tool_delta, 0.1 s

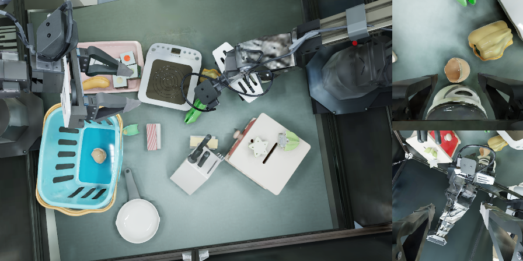R -115 466 105, 85 52 7, -30 38 88, 61. L 110 724 185, 5 100 4, -58 0 82, 62. Camera 774, 0 100 7, 100 0 0

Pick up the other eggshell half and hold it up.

R500500500500500500501 L500500522500500500501
